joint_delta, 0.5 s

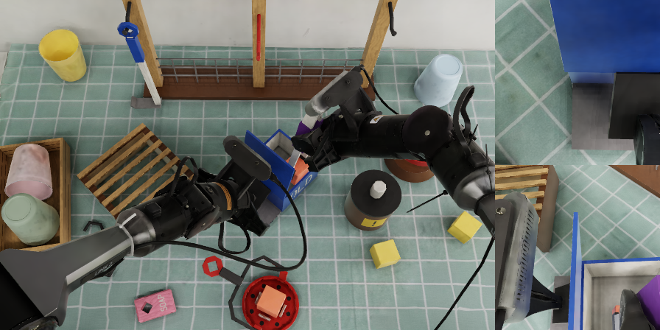R joints 17 92 -67 47 41 -57, 364 -74 168, 37 61 -70, 73 -65 -18, 30. L joints -43 99 -57 5 22 -7, 302 19 56, 37 -33 -87, -67 -74 0, 0. Camera -4 -1 862, 41 2 -91, 2 -100 -2

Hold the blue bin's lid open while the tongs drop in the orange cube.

R511523551569441418489 L501501502497503500500
